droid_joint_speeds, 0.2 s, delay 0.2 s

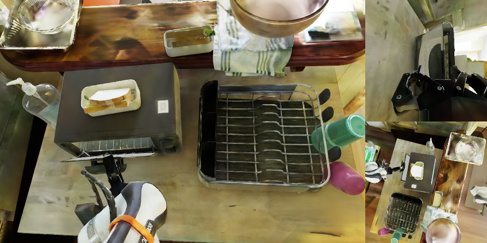R joints 35 -12 -33 -158 135 142 -61, 493 104 147, 76 52 -39, 43 4 90, 84. Camera 305 -191 871, 40 12 -91, 7 -99 -10

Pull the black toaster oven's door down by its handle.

[0.17, 0.18, 0.12, 0.19, -0.18, 0.61, 0.62, 0.00]
